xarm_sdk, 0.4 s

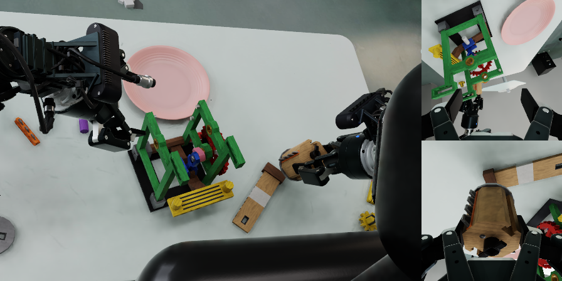R 316 -242 137, 38 21 -90, -53 85 -3, 61. L 367 91 244, 21 -70 -68, 96 1 28, 83. Camera 3 203 857, 42 -30 -85, -15 -95 27
right.set_servo_cartesian([316.1, -242.3, 136.6, -178.1, 25.4, -147.0])
right.set_gripper_position(594)
left.set_servo_cartesian([367.1, 90.8, 243.7, 158.1, 42.5, 75.6])
left.set_gripper_position(811)

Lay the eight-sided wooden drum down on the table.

right.set_servo_cartesian([344.4, -184.2, 185.4, -171.8, 32.2, -130.7])
right.set_gripper_position(439)
left.set_servo_cartesian([367.1, 52.9, 292.6, 148.2, 30.9, 64.2])
left.set_gripper_position(819)
